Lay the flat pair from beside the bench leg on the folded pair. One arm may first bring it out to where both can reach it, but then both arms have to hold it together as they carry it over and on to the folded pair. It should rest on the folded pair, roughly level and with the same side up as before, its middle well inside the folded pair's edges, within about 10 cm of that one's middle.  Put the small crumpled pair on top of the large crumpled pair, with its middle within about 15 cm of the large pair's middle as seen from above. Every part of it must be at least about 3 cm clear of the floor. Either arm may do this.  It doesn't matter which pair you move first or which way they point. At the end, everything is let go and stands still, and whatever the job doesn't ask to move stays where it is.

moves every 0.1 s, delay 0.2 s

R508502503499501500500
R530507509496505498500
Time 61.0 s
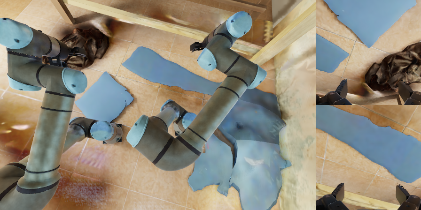C571 R564644379496588547401501489087 L396640360495586550401501488088

R562515517492511496500
R593525522488516494500
R618536521485520493500
R636546515483522493500
R646555505482524492500
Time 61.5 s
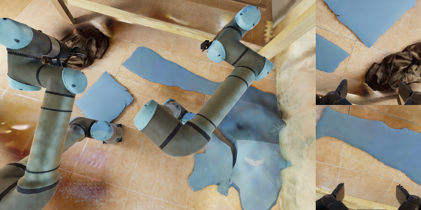C571 R582649384504592539400504501087 L396640360495586550401501488088

R594537500488515495500
R591541492488515495500
R599547484486516495500
R626566473482521494500
R604559470485517495500
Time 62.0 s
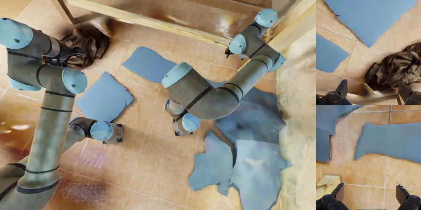C571 R640671386522597510406519529087 L396640360495586550401501488088

R577548472489513496500
R547531481493508497500
R520514491496504499500
R505503498
hold
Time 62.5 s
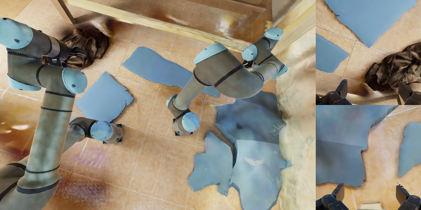C571 R678693375528595485416532544087 L396640360495586550401501488088

hold
hold
R505508499
R515531496
R526561489500499500500
R530583482
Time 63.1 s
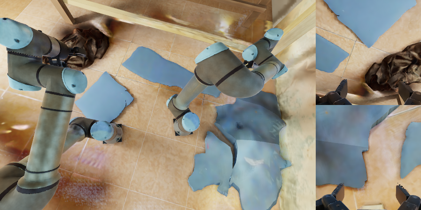C571 R679695375528595484417532545087 L396640360495586550401501488088

R527587476
R520577476500499500500
R511552482
R504524491
R500506498
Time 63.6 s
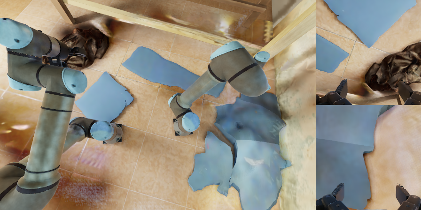C571 R690727367529595485416532544087 L396640360495586550401501488088

hold
hold
hold
R502506500500500500460
R503510500500500500460
R505512500500500500460
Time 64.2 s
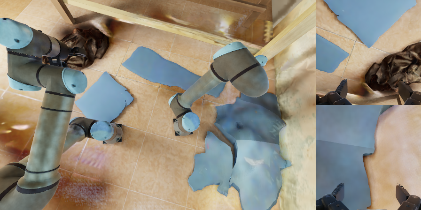C571 R691733365529595485416533543086 L396640360495586550401501488088

R504510499500500500464
R504509499500501500479
R504508499500501500489
R504508500
R504507500
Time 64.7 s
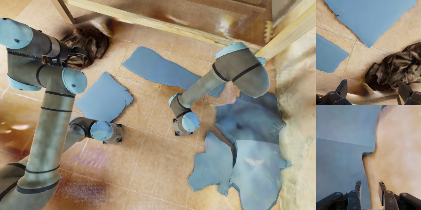C571 R693737365529595485416532544032 L396640360495586550401501488088

R503506500
R503506499
R502505499
R502504499
R502503500
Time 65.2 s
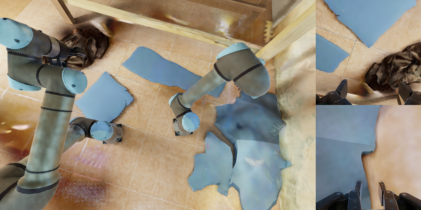C571 R694740365529595485416532544032 L396640360495586550401501488088

R502504500
R502504500
R502503500
R502503500
R502502500
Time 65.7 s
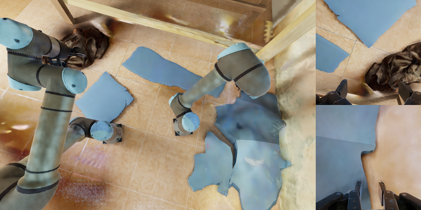C571 R695742365529595485416532544032 L396640360495586550401501488088

R502502500
R502502500
R502503500
R502503499
R502502499
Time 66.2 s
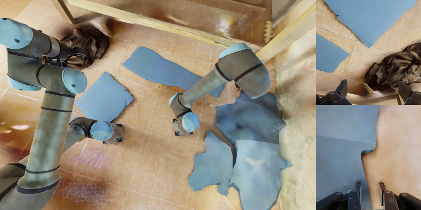C571 R695743365529595485416532544032 L396640360495586550401501488088

R502502500
R501503500
R501503500
R501503499
R500502499
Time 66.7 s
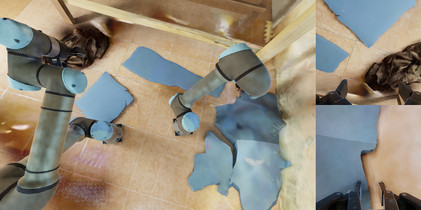C571 R696744365529595485416533544032 L396640360495586550401501488088

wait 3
R500502500
R500503500
R500504500
R500503500
R499503500
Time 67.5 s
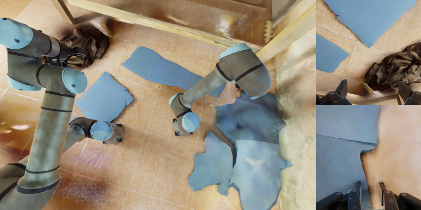C571 R696745365529595485416533544032 L396640360495586550401501488088

R499503499
R499503499
R499503499
R498503500
R498503500
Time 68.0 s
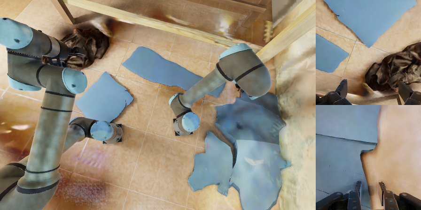C571 R697745365529594485417533544032 L396640360495586550401501488088

R498503500
R498503500
R498503500
R498503500
R498503500
R498503500
R498503499
R498503499
R498503500500501501468
R498504500500501501468
R498502500500501501471
R498501500500500501488
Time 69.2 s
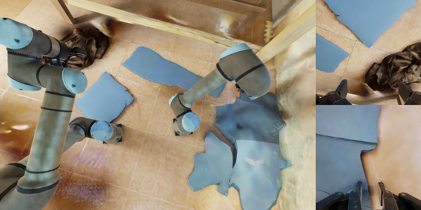C571 R697745365529594485417533544021 L396640360495586550401501488088

R499501500500500501491
R499500500500500501491
R499500500500500500491
hold
hold
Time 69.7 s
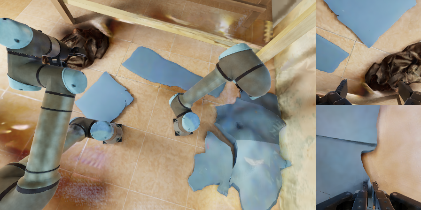C571 R696745365528595485417532545009 L396640360495586550401501488088

hold
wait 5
R500494500501500502491
R501488500501500503491
R502483500502500504491
R503481500502500503491
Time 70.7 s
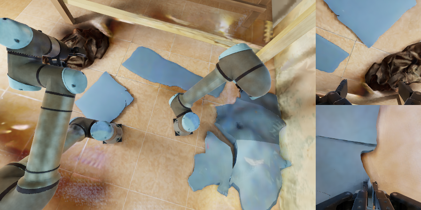C571 R696744365527595485416531545009 L396640360495586550401501488088

R503481499503500503491
R504481499503500503491
R504485500502500502491
R503484501502500502491
R503483500502500503491
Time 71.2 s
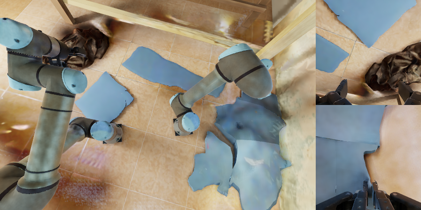C571 R697738364521597488415525546009 L396640360495586550401501488088

R503480500502500503491
R504481500502500503491
R503481500502500503491
R504481500503500504491
R503485500502500503491
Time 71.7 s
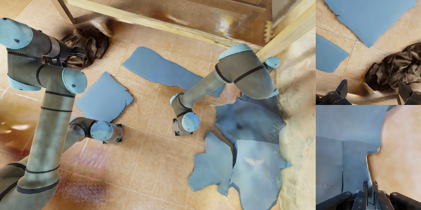C571 R698731364516598491413518547009 L396640360495586550401501488088

R502490500
R501495500
R501496501
R501498501
R501498501
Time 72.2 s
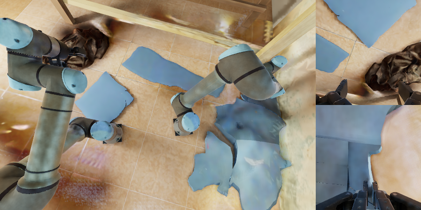C571 R698727363512599493413514547009 L396640360495586550401501488088

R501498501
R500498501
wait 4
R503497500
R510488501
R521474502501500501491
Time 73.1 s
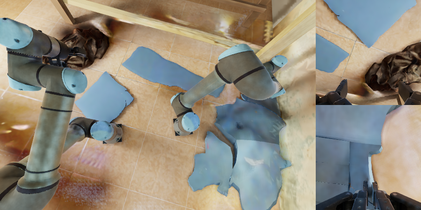C571 R698726364512599493413514547009 L396640360495586550401501488088

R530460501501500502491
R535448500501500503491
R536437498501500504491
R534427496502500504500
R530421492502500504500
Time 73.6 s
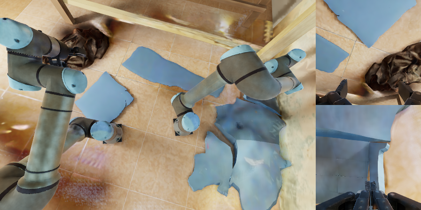C571 R710709364510599494413512547001 L396640360495586550401501488088

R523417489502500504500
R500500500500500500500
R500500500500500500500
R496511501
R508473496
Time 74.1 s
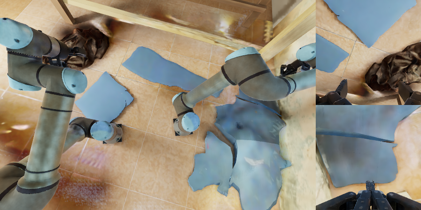C571 R719686362506600496412507547000 L396640360495586550401501488088

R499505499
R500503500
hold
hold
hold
